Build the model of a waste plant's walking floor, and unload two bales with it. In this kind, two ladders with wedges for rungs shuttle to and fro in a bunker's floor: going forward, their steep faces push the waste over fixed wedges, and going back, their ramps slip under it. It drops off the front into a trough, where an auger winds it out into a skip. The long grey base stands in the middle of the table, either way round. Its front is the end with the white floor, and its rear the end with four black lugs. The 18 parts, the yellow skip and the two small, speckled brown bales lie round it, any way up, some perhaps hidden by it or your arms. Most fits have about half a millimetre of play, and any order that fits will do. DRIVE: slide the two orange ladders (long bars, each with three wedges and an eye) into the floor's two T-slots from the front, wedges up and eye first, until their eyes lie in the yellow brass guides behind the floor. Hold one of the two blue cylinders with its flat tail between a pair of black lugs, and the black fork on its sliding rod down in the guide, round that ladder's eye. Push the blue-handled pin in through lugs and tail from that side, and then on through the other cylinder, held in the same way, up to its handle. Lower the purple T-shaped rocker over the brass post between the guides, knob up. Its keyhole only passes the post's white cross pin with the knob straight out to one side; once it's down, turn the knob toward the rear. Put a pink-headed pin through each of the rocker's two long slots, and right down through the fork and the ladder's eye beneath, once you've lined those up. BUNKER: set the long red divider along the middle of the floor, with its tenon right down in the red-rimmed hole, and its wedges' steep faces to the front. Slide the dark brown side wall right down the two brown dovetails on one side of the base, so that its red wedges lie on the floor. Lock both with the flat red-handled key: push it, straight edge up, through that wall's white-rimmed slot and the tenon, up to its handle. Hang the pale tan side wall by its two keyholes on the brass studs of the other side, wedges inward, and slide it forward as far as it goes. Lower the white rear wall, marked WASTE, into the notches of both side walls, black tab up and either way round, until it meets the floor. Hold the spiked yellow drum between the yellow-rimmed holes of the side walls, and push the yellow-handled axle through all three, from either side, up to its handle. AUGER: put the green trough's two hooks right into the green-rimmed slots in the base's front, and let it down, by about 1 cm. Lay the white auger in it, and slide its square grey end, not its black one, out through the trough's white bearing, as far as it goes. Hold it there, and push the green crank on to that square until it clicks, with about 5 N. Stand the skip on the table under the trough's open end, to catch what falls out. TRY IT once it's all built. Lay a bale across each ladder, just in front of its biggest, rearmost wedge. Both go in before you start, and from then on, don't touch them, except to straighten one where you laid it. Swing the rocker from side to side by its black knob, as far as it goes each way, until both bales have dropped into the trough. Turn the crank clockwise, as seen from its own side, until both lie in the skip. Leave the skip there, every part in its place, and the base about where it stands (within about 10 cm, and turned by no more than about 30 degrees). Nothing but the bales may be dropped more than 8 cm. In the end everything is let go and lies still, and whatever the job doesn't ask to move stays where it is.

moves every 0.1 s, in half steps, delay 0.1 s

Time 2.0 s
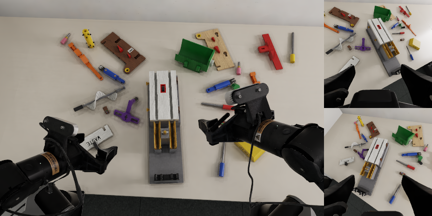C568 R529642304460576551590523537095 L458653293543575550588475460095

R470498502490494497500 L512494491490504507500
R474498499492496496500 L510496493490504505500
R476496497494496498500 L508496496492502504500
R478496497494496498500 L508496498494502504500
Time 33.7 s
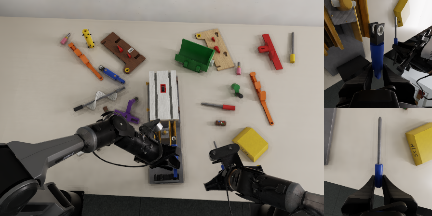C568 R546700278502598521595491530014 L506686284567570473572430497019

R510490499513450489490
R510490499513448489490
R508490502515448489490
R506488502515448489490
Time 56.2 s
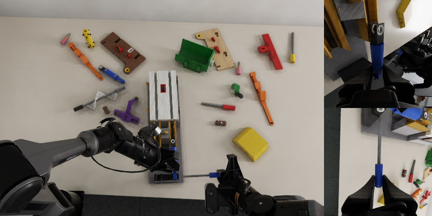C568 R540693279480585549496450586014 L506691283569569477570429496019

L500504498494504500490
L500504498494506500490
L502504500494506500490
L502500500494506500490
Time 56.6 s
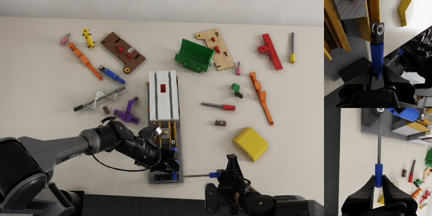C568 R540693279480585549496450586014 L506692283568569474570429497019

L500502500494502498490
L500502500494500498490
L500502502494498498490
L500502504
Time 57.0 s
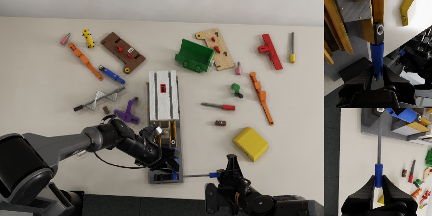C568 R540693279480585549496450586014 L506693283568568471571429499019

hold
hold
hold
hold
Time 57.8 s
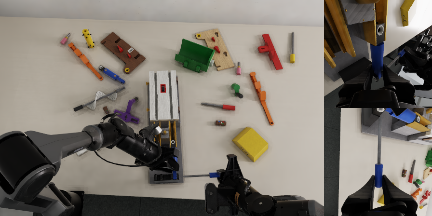C568 R540693279480585549496450586014 L506693283568567470570429501019

L498500508
L500500508
L500500508
L500502508
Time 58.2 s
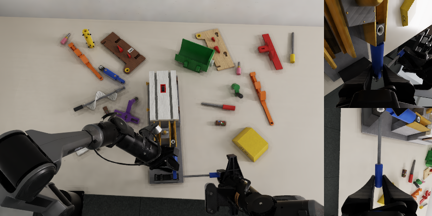C568 R540693279480585549496450586014 L506693283568566470570429501019

L500502508
L500500508
L498500508
L500500506
L500502506
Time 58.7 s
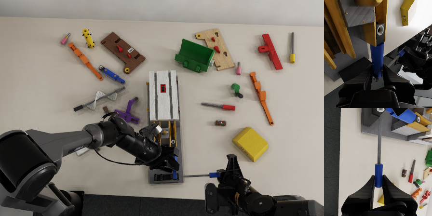C568 R540693279480585549496450586014 L506693283568566469570429501019

L500500506
L500500506
L500500506
L500500504
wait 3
R496498498498500500490
R490496497496500502490
R486494495
R486494495494500502490
R490496497
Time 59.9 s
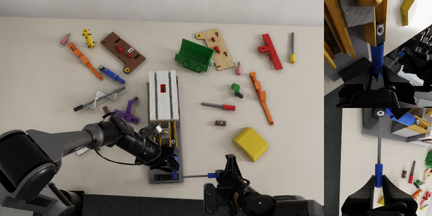C568 R538693279479585548496451587014 L506693283568566469570429501019

R494498498
hold
hold
hold
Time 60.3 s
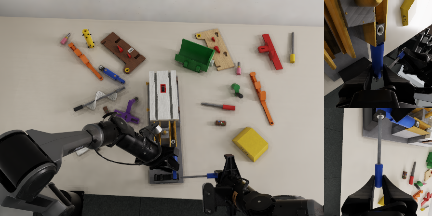C568 R538693278479586547496452588014 L506693283568566469570429501019

R494500498
R490500499
R490500501
R492498500
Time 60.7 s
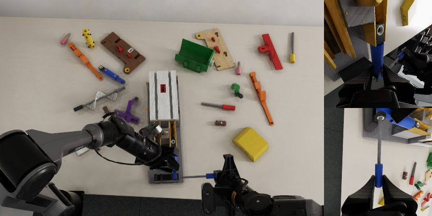C568 R537693278479586546496452588014 L506693283568566469570429501019

R494496502
R494496502
R492498502
R492500502
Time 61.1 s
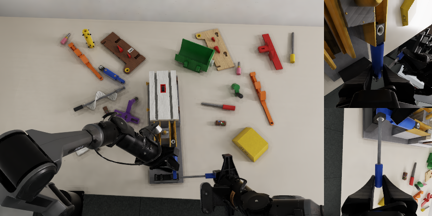C568 R536693278480586546496452588014 L506693283568566469570429501019

R490502501
R490502499
R488500497
R488496495
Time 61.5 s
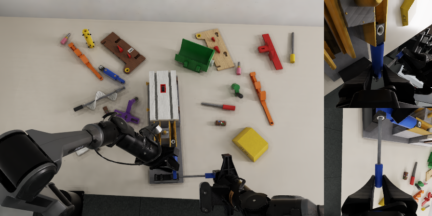C568 R536693278481587546497453588014 L506693283568566469570429501019

R488494497
R488492497
R486490497
R486490499
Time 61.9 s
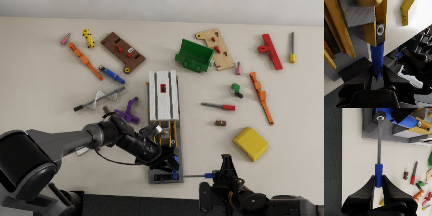C568 R536694278481587546498453588014 L506693283568566469570429501019

R484490501
R484492501
R484494499
R482496497
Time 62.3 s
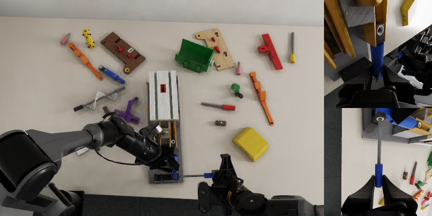C568 R536693279482587546497452588014 L506693283568566469570429501019

R484496497
R484496497500496506490
R486496497502496506490
R486496497502496506490
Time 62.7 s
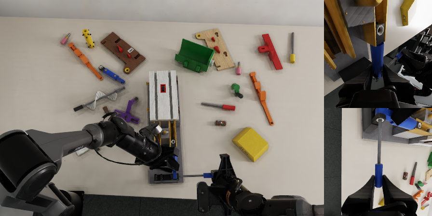C568 R535693279483587546497452588014 L506693283568566469570429501019

R488496497
R490496499
R490496499
R490496497
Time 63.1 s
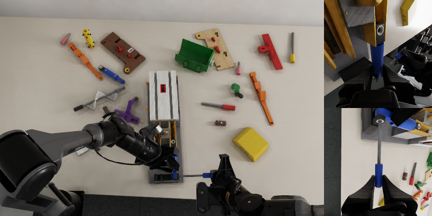C568 R535693279482586547497452587014 L506693283568566469570429501019

R492496496
R492496496
R492496498
R492496498
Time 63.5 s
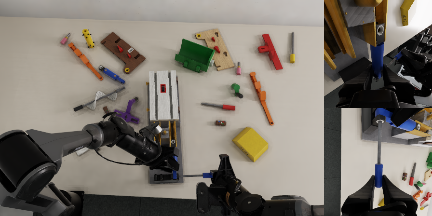C568 R535693279482586547497451587014 L506693283568566469570429501019

R494498498
R494498498
R494498498
R496498498
R496498498
R496498498
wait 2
R504500500500500498490
R510502501
R512502501
R516504501
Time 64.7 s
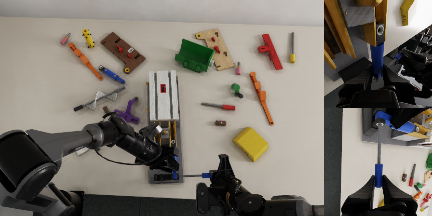C568 R534693279480586547497451587014 L506693283568566469570429501019

R522506503500504496490
R522508503500504494490
R522508503500506494490
R522510505500506492490
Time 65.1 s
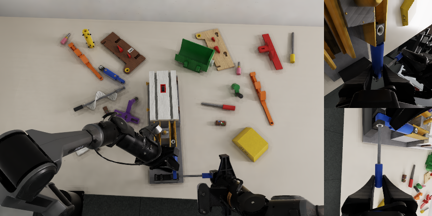C568 R534693278478586547496451587014 L506693283568566469570429501019

R522510505500506492490
R522510505500506492490
R522510505500506492490
R520510505502504492490
R520508503502504492490
R518508503502504494490
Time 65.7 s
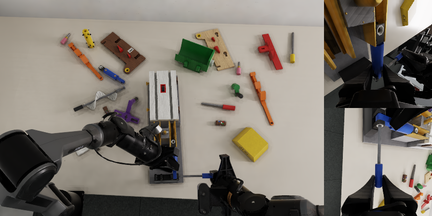C568 R534693278478586546497452588014 L506693283568566469570429501019

R518508505502504494490
R516506503502504494490
R514506503502502494490
R512506503
R512506503
R512506503
R512506503
R510504503
R510504503
R508502502
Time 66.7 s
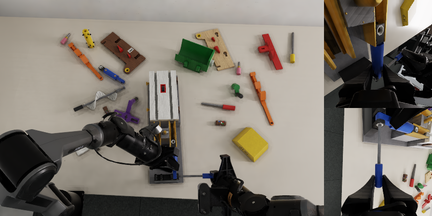C568 R534693278478586546498452588014 L506693283568566469570429501019

R508502502
R506502502
hold
hold
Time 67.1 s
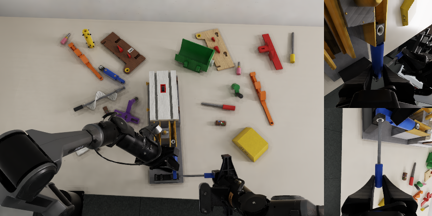C568 R537694279481586548496451587014 L506693283568566469570429501019

R482492497496498508490
R474490495497498510490
R474490495497498510490
R476490495499498510490
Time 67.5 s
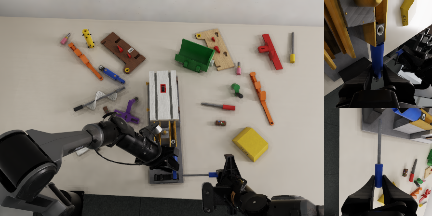C568 R539694279484586548495451587014 L506693283568566469570429501019

R482492497498500508490
R490496499
R496498500
hold
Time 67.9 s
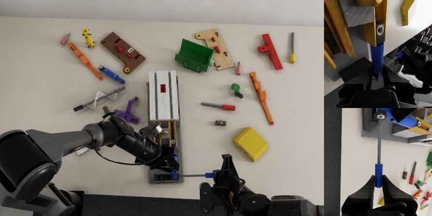C568 R537693279481586547497452587014 L506693283568566469570429501019

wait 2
R498500500500498504490
R496502500500496508490
R498502500500496506490
R498502498500496504490
R500500498
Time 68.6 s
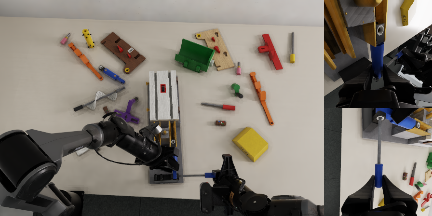C568 R536694279479586547497451587014 L506693283568566469570429501019

hold
hold
hold
R504502500
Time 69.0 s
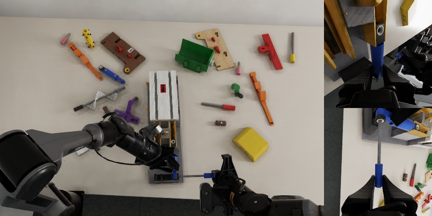C568 R536693279478586547497451587014 L506693283568566469570429501019

hold
R498502500
R494502500502500500490
R492502498504500500490
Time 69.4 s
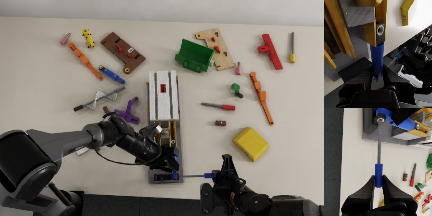C568 R536694279477585547497451587014 L506693283568566469570429501019

R492502498
R490500501
R492498502
R490498501
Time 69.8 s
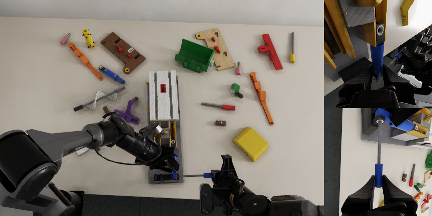C568 R535694279477584548497450586014 L506693283568566469570429501019

R488500497
R488500497
R490498499
R492498498
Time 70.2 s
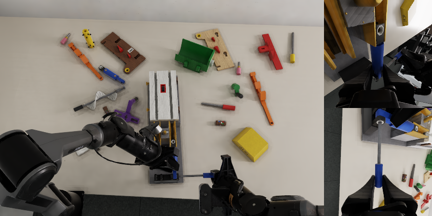C568 R535694279477584548497450586014 L506693283568566469570429501019

R492498498
R494498498
R496500498
hold
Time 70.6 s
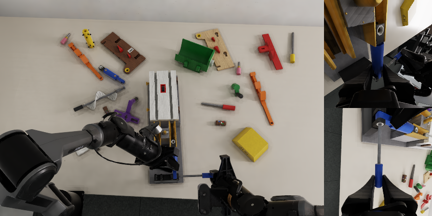C568 R534694279477584548497450586014 L506693283568566469570429501019

hold
hold
hold
R492498500
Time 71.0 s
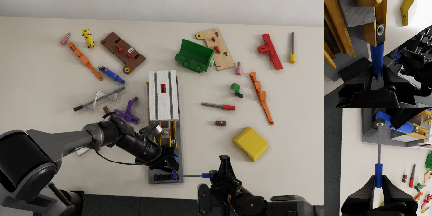C568 R534694278477584548498450587014 L506693283568566469570429501019

R484498501
R478498499502498502490
R474500499
R472498497
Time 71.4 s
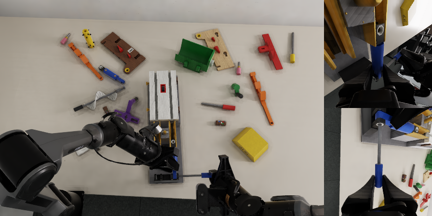C568 R534694279479584549498449586014 L506693283568566469570429501019

R468496498500496506490
R462494496500496506490
R460492494498494508490
R462492494499494510490
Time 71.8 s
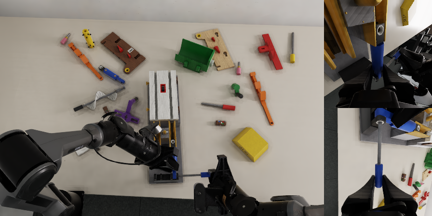C568 R533695280483584551498448585014 L506693283568566469570429501019

R462490492497492510490
R462490492497492512490
R463490490497492512490
R463490490497492512490
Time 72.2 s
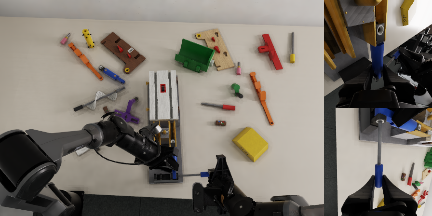C568 R533695280484584552498447585014 L506693283568566469570429501019

R463490490497492512490
R463490490497492512490
R463490490497492512490
R463490490497492512490
R463490490497492512490
R463490490497492512490
R463490490497492512490
R463490490497492512490
R465490490497492510490
R467490490497492510490
R470490492496492508490
R472490492496494508490
R474490491496494508490
R476490491496494508490
R477490491496496506490
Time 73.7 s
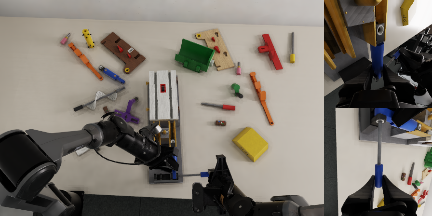C568 R533695280485584551498448585014 L506693283568566469570429501019

R479490491498496506490
R481490491498496506490
R484490493498496506490
R486490493496496506490
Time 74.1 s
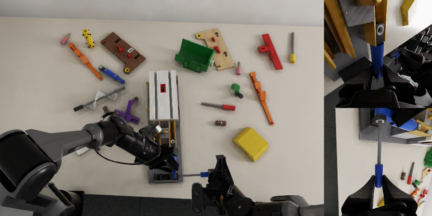C568 R533695280486584552498448585014 L506693283568566469570429501019

R488492493496496504490
R490492493
R492492492498496504490
R494492494498496502490
